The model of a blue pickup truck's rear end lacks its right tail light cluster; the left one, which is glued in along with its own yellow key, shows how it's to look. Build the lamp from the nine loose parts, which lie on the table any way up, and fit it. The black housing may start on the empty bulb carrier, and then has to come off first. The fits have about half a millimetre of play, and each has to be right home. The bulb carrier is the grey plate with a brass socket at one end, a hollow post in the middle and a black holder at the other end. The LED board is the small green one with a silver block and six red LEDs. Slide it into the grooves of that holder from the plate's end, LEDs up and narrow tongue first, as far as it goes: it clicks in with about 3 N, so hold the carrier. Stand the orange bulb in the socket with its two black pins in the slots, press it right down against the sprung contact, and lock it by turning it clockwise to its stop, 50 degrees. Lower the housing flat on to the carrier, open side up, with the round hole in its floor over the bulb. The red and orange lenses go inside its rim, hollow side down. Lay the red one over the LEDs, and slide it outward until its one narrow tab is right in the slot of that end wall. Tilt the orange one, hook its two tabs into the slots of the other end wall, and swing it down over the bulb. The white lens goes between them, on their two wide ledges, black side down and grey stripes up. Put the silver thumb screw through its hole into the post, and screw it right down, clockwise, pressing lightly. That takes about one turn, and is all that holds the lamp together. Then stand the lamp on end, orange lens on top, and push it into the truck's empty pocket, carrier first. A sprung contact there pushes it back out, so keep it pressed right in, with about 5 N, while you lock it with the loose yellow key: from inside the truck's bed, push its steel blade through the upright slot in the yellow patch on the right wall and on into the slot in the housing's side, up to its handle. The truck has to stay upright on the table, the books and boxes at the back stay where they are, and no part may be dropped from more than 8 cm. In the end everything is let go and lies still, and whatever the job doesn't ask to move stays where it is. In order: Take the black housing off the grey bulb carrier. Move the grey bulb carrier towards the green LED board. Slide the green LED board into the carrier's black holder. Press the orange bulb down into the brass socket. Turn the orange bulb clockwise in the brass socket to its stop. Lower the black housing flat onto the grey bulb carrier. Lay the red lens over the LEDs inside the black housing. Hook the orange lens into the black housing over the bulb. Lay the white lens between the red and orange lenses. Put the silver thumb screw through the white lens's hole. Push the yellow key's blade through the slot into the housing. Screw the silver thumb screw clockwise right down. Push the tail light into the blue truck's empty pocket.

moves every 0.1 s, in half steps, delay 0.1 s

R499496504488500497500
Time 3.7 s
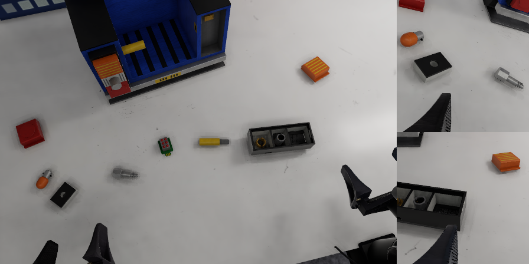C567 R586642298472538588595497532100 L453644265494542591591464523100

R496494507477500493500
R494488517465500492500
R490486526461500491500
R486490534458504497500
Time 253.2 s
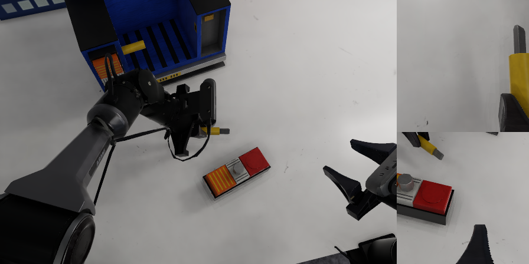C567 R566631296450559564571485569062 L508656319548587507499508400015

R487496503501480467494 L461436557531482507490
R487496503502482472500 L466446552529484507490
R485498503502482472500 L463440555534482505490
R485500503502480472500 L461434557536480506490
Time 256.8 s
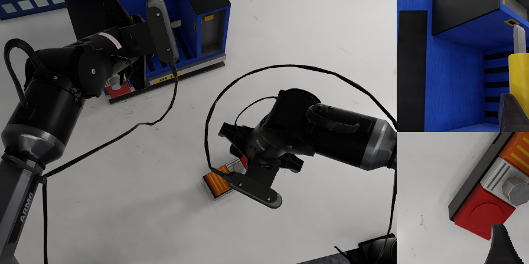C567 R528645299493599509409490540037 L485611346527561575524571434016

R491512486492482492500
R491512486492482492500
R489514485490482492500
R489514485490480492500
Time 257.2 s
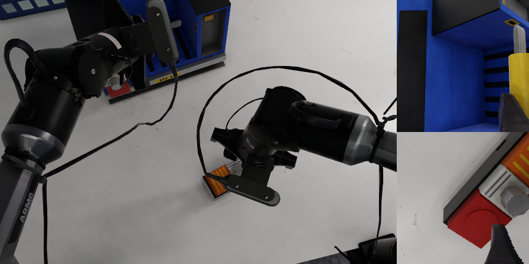C567 R527647298495600506406493533037 L485611346527561575524571434016

R493510484491486494500
R497506485493490494500
R499504485495496495500
R501502488497498497500
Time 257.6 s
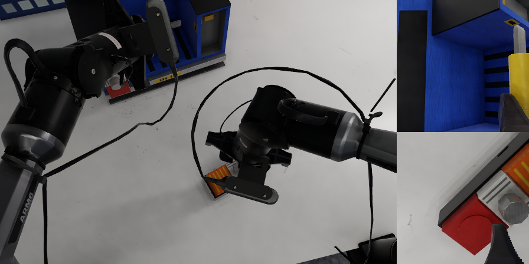C567 R525648298497600503404496526037 L485611346527561575524571434016

R501502488
R502502490
R502502490
R502502492
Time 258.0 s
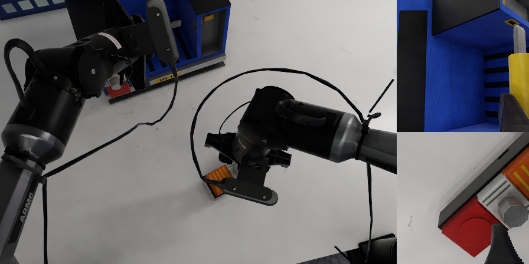C567 R525648297497600502404497526037 L485611346527561575524571434016

R501502496
hold
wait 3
R502510500498498498500
R504520501
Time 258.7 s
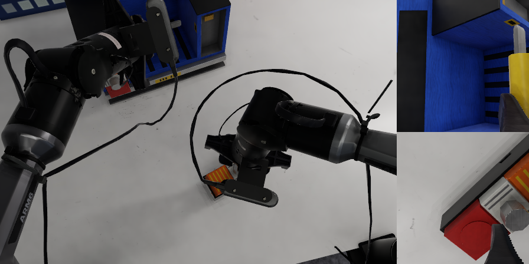C567 R525649296498600501403497526037 L485611346527561575524571434016

R504524501497498495500
R504520501
R502518502
R497518503500498500500
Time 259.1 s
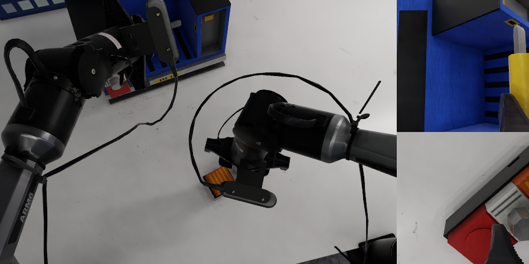C567 R526652296501600499403501525037 L485611346527561575524571434016

R497520505
R495522505500496502500
R497516505
R497510503
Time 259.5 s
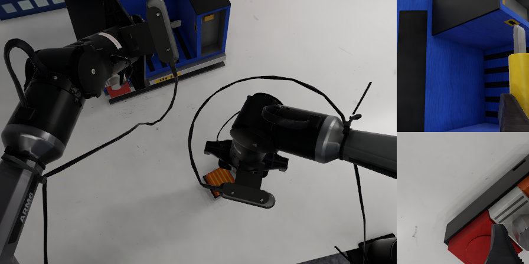C567 R526654296502600499403502524037 L485611346527561575524571434016

R497504505
R499504506
R499504506
R499502506
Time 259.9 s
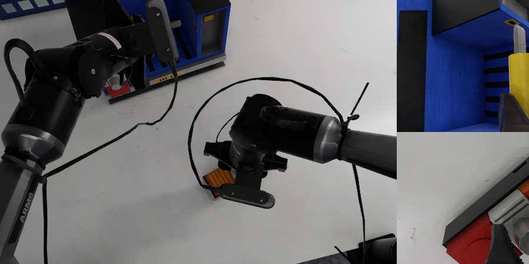C567 R526655296502600498403502523037 L485611346527561575524571434016

R499502504502500502472
R499502504502500500472
R500500502502500500485
R502500502500500500490
